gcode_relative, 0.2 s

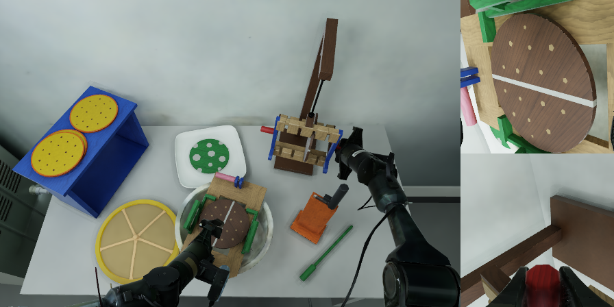R 470 -311 189, 74 3 -68, -67 22 -71, 17. L 213 50 161, 63 -35 -70, -60 36 -72, 91. Camera -2 -11 944, 51 2 -86, 0 -100 -2

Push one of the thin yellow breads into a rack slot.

T1 G91 G1 X0.0 Y0.0 Z0.0 A0.0 B0.0 C0.0 S0.0
T2 G91 G1 X1.7 Y1.3 Z0.8 A-0.1 B0.0 C0.4 S92.3
